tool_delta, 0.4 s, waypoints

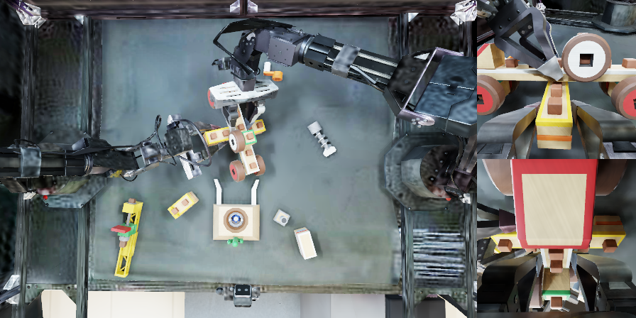R -8 611 109, -15 75 -64, 88 39 25, 31. L -60 633 84, 87 39 31, 34 0 -94, 31. Camera 700, -2 100 4, 100 2 0

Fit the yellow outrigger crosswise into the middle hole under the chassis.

R497499502500500499470 L500500500500500500469
